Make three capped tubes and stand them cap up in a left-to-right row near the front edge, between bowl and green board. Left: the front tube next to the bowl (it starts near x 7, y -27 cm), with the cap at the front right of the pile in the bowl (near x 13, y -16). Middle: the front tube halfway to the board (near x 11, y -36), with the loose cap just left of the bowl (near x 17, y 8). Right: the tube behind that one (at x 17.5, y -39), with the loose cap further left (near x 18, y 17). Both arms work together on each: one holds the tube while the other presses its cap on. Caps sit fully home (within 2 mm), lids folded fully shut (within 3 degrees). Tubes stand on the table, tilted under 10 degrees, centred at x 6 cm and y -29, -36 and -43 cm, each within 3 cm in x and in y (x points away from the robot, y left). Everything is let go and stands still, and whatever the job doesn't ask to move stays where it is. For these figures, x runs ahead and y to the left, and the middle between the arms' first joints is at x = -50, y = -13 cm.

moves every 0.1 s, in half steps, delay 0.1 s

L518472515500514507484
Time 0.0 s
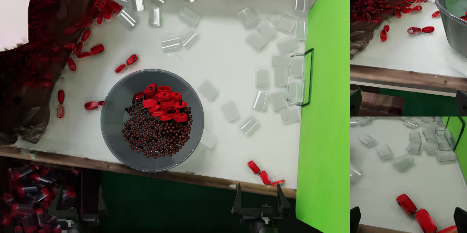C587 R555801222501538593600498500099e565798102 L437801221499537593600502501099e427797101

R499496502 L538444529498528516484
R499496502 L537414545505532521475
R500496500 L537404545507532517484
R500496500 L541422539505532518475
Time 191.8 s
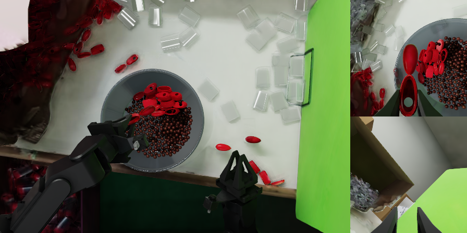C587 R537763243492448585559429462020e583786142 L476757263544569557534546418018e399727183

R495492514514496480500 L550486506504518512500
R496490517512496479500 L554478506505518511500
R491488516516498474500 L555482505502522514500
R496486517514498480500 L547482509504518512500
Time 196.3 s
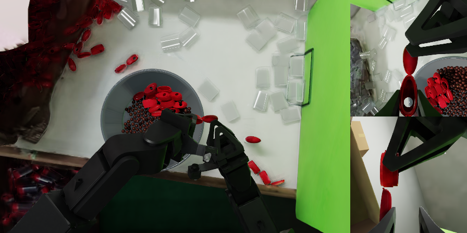C587 R522748260466436568531424443027e577775165 L510747263548578540482553417018e428708197

R481518516497500500512
R480508515497502500507
R477494505500500500505
R474490502
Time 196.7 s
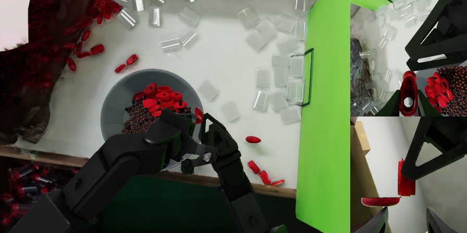C587 R518750263466436569531423444041e572775167 L510747263548578540482553417018e428708197

R481490499
R484490498
R484488498
R482486497
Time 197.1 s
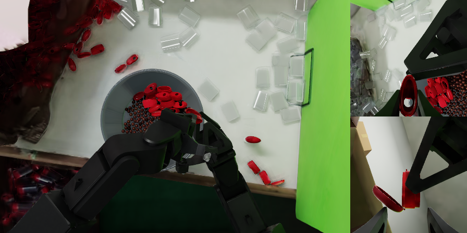C587 R515750263466437570530423444042e571774168 L510747263548578540482553417018e428708197

R483486496
R485484494
R485486494
R488488496503498502492
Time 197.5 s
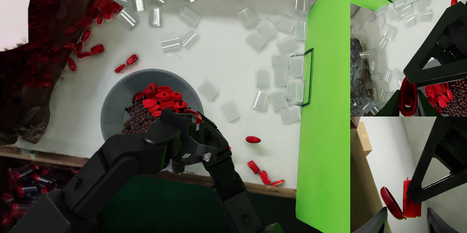C587 R513749263466437570530422445042e570774168 L510747263548578540482553417018e428708197

R492492497502498501492
R497496500502500501481
R503498500502500501485
R502500501500500500493
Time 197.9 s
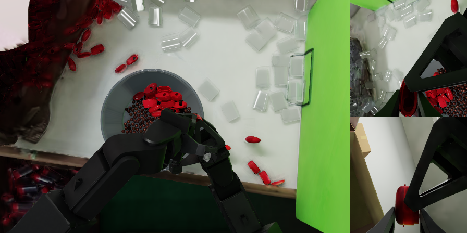C587 R512748263466436569531423444024e569774169 L510747263548578540482553417018e428708197

hold
hold
hold
R500498500502500501507
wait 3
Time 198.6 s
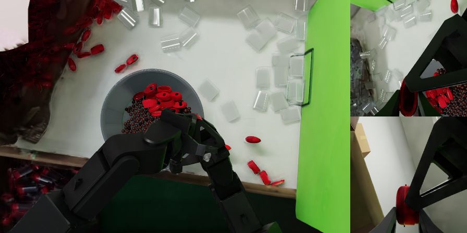C587 R512748263466436569531423444022e569774169 L510747263548578540482553417018e428708197

hold
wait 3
R506498502 L499500502500498500516
R510496502500502500500 L497500500498498499516
R512496504 L489486495500500500511
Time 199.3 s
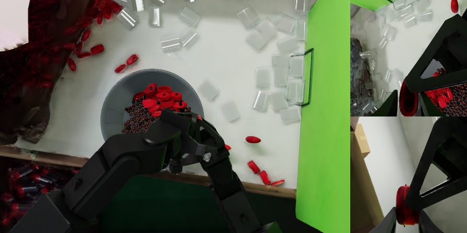C587 R511748263466436568531423444022e569774169 L510747263548578540482553417027e428708197

R510496500 L482474490
R510498500 L476466488
R507498500 L474460489
R503506495487492501500 L479470485513506492500
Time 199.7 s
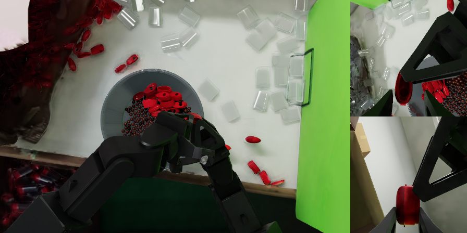C587 R512748263466436569531423444022e569774169 L507745261547579539482552417033e425708197

R498514489474484502500 L481486482520512485500
R501506474474482502500 L480502473522516483500
R498514472473480503500 L481516472521516488500
R496510470475482504500 L485512470522516489500
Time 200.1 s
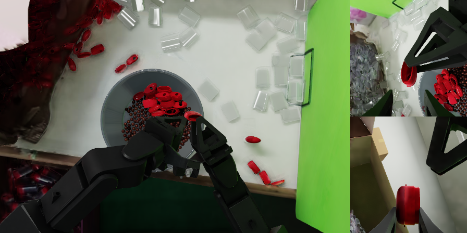C587 R512750264460449576537415463022e575774167 L504742259557568546481566427033e415711193

R500508476473486503500 L485504472525516488500
R501508474473486503500 L484512471524516487500
R501508474476486503500 L481520472524516490500
R502506477476488503500 L481524472523516492500
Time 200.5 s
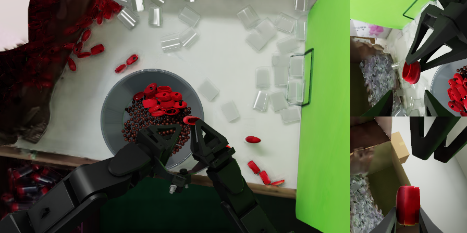C587 R511752262454464581543411485022e582773164 L501743256568553551480580443033e406718189

R504504481475490504500 L484522474523516492500
R505502479475492504500 L483524476523514492500
R504502481476494503500 L484530474525514493500
R505500482478494504500 L483536476523514495500
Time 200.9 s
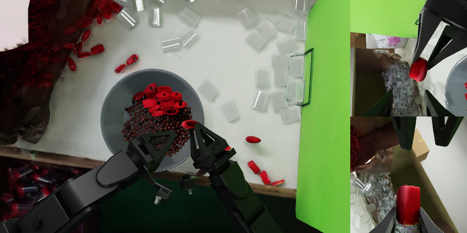C587 R510755260449480584546412507022e586771163 L499744253577536553482591464033e399725184

R507500483477494505500 L483534478523514495500
R510498485478498504500 L484532484526512494500e480542473
R509496487478498504500 L482536487525512496500e484544474
R508492486478498504500 L483538486523512495500
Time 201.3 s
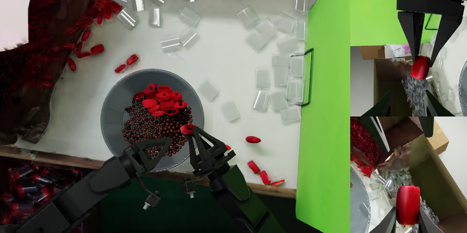C587 R509758257446496584548417527022e589770162 L497749249584522550483598486033e395732179

R511490488479500502500 L479530495526508494500
R506488487479500505500 L478536504528506495500
R502490490479502505500 L481544506525508496500
R501492488478504504500 L484546508524506497500
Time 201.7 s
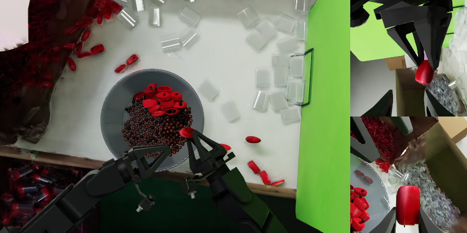C587 R509760255446511583551425543022e590769162 L496752247590505544489599512033e395739176

R501490488478504504500 L488542511528506498500
R496488488479502505500 L498536506528508495500
R498490489480504503500 L500536510528506495500
R501492488479508502500e482510502 L500538510530506496500
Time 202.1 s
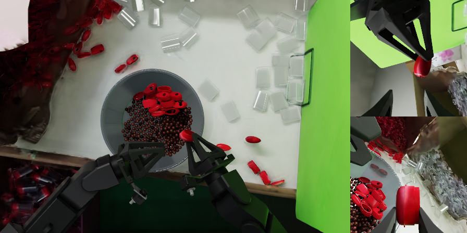C587 R509761253449527582554436555022e589769163 L494756246593491537494593536033e397745175

R496490488479508502500e479512502 L500540514528506498500
R494490488479508505500 L503538517530506499500
R498496489478508504500 L505532521531504497500
R502488494490506503500 L507522525516498499500
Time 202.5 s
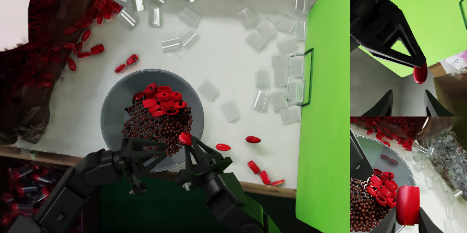C587 R508763251454542578558448562022e585770164 L495761246595481525501580560033e405750177

R501484498 L507516525499494502500
R504490498 L503504510
R506492499 L507498507
R506492499 L513498506
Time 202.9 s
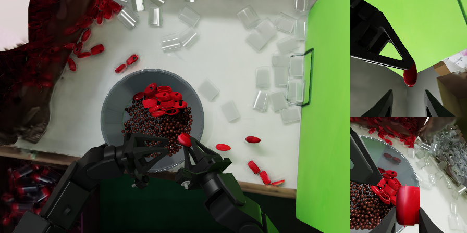C587 R508762250454544578559450563022e584771165 L496763248595481525500578562033e409751179

R506492499 L517498507
R504494498 L521498505
R504498498 L515498506
L507496505
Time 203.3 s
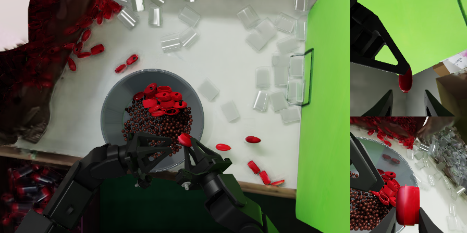C587 R508761250454543578559449563022e584771165 L498763248595481525500579562033e411752180

R504502501 L504496505
R504502501 L504496505
L504496505
L504496505
L504496505
L504496505
L505498503
L503498502
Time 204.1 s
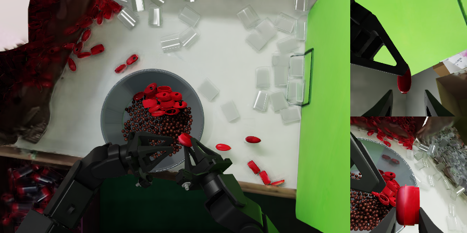C587 R508761250454542578559449562022e584771165 L498763249595481525500578562033e411752180

hold
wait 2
L510488502
L521480505
L529478501
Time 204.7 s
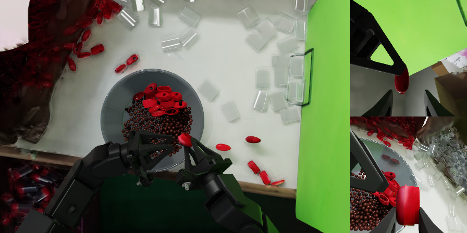C587 R508761250454542578559449562022e584771165 L499763250595482526498579561033e412751180

L528484498
L524492497500504500500
L518496498
L516496502
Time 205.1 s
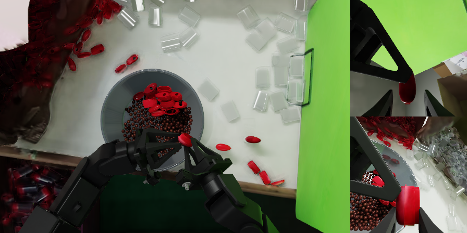C587 R508761250454542578559449562022e584771165 L503760251595481525500578562033e414750182

L517502500
L514502500
L507502500
hold
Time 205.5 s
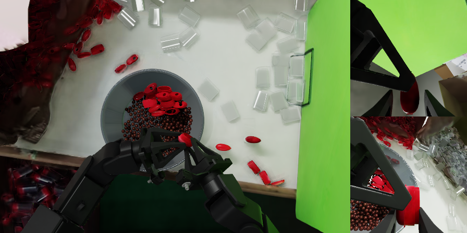C587 R508761250454542578559449562022e584771165 L506759251595481524500578562033e416750183

L501504498
L501504498
hold
R504502501 L501502498499500502478
R506504502 L501502498500500500478
R506504502 L502498497500502500490
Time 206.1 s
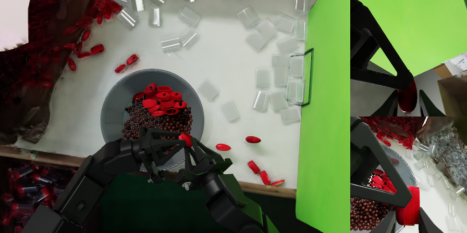C587 R508761250454542578559449562022e584771165 L506759252595481525499579562020e416750183

R506504502 L501502498500502500494
R506504502 L501500498500500500494
R503504502 L500500500498500499494
R503504502498500499514 L498500496500502500504
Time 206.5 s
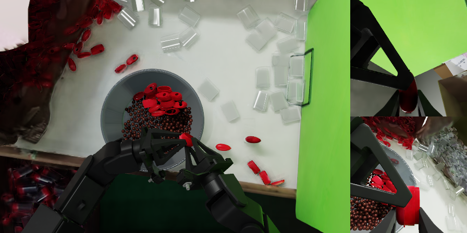C587 R508761250454542578559449562022e584771165 L506759252595481525499578562018e416750183

R503502502498500499514
R512496484500500500509
R519490467
R523482457499502502500
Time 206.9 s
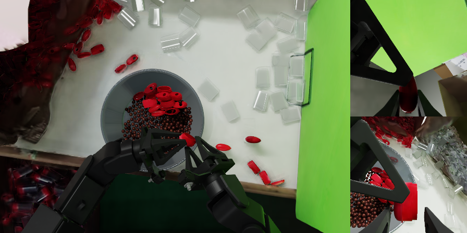C587 R510760249455543579559448562035e585771164 L506759252595481525499578562018e416750183

R520484458498506503500
R519480462499512509505
R520482465498518510505
R526488474496526512508 L498500499
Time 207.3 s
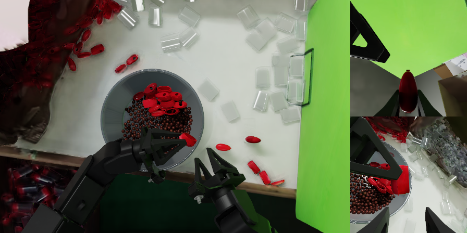C587 R516757243462543582566451557039e588773159 L506759252595481525499579562018e416750183

R527490482495530514506
R529508501492528514500
R538522519491528513500
R545536537485528511500 L496492495491502491500
